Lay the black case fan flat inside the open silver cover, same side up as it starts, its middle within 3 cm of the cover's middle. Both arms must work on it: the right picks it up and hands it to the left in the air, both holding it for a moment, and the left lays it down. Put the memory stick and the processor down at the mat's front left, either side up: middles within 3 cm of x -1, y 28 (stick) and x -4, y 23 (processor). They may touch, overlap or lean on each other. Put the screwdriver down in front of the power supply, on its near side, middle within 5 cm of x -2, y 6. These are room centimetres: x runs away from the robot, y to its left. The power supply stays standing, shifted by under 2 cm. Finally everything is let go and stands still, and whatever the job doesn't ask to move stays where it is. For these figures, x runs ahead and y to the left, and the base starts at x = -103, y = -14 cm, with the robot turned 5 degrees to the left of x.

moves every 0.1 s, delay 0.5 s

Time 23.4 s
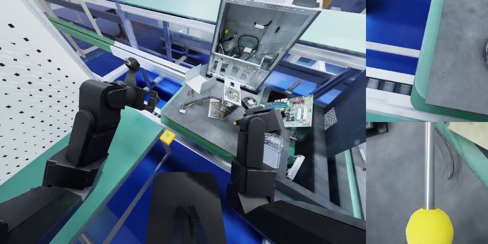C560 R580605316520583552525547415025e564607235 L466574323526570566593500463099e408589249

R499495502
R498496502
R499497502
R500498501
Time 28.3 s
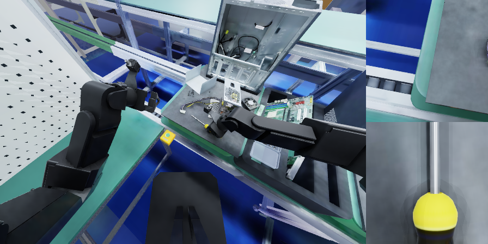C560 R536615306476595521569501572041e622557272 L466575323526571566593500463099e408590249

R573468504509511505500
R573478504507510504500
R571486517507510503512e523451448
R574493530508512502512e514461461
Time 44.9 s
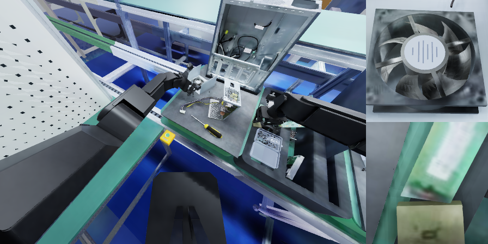C560 R602617317501600507598501478053e638542254 L512607382563559551562501422093e438570294

R500509494 L442460469501483500500
R501508493 L445461466501485500500
R500507493 L445462466501486500500
R500506493498500500469 L441462468501485500500e473501468
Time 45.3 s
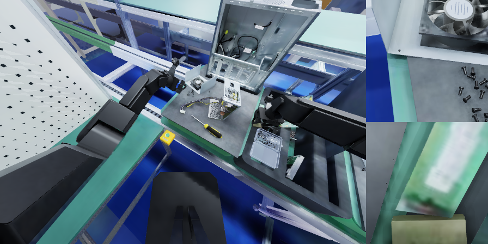C560 R602620317501600507597501478053e638544255 L492595372552561560576500435093e422578281

R500504494498500500469 L441463467500486500500e473498470
R500503494498500500481 L450469471500488501500
R500501494498500500482 L456473475501489502500
R500499495499500500482 L476485484501494500500
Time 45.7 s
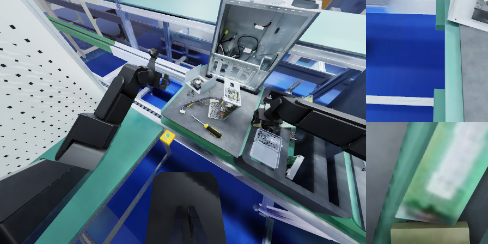C560 R602621317501600507597501478053e637544255 L469581362535563569589500455093e411580269

R500498495 L490496491e485490492
R501483496 L497503494e486489495
R502468497 L497504494498501503500
R499459501 L499500495
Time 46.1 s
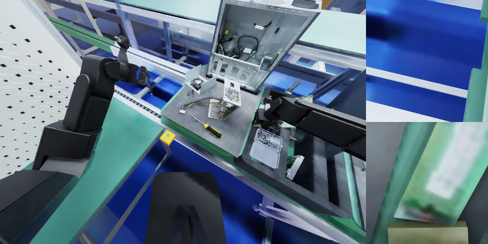C560 R602621317501600507597501477041e637544255 L450569352522564574596500472093e402579261

R505453505503499499490 L500499496
R505469503 L499499497
R503484502 L498499499e492492499
R503493500 Le493493499
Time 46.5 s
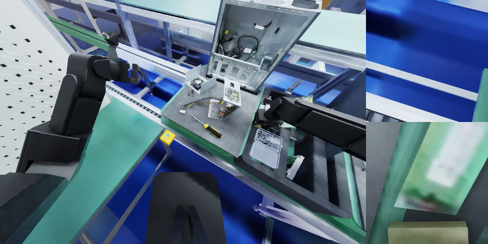C560 R600619315499600502597501477041e638543255 L446568351520563575597500475093e398577259

R503493500
R504493500
R504494500 L501498500
R503496500
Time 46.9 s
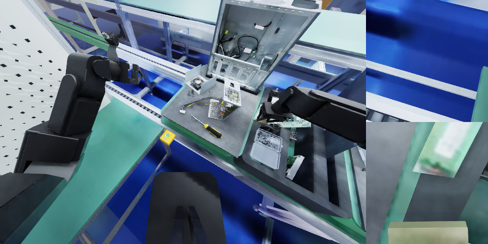C560 R600609316499600504598502478041e639538254 L447568350521563575597499474093e397576259

R501497501 L501498500
R500498501
R500498501
hold
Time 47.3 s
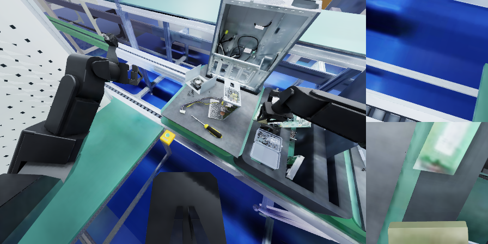C560 R601608316500600504598501478041e640538254 L446568350520564574597500474093e396575258

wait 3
R489495492501499500490
R478492483502498499490
R457488472503494500490
R444488464503492501490
R431490463502488502490
R425493467502486502490
R419494476501476502490
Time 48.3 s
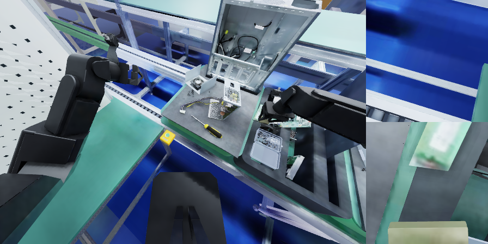C560 R597604313502600508597500477041e639538254 L447568350520564574596500474093e396575259

R420494479500468501490e461500565
R425496486500468499490e452495569
R426498490499468498490
R425502496499468498490
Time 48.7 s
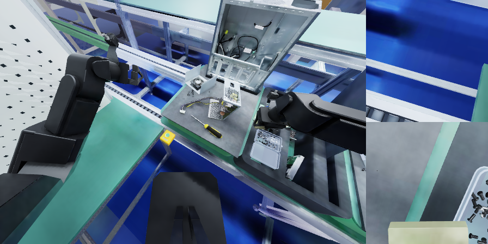C560 R581600303505599513599497483041e635539261 L447568350520564574596500474093e396575259

R428504500500468497490
R432507514500470497490e438489545
R435511522499471497490e442485537
R442512537500475498490
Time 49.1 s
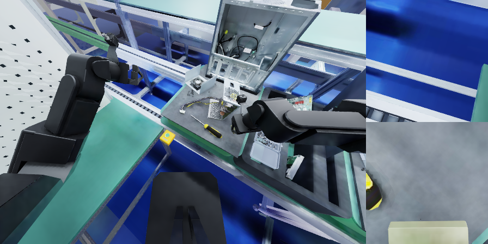C560 R552598298500599515597496524041e619540283 L447568350520564574596500474093e396575259

R445516542497478498490
R452519551497481498490
R452516559498482499490e453485518
R457516560498483498490e450484516
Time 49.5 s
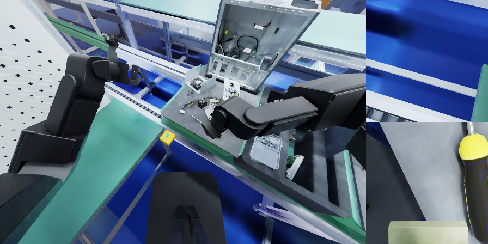C560 R524600299496599512575496566041e597539301 L447568350520564574596500474093e396575259

R460517560499483497490
R475526540499491498490
R488530526500500498490
R497526508
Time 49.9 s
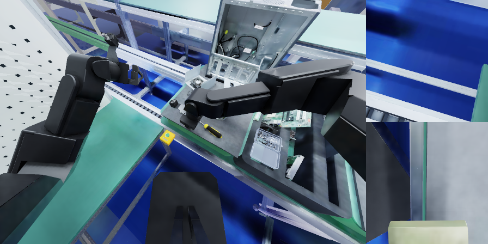C560 R504607313493600503546501589041e581535309 L446568350520564574596500474093e396575259

R499523501
R495515493
R494509493
R495506495499499500514
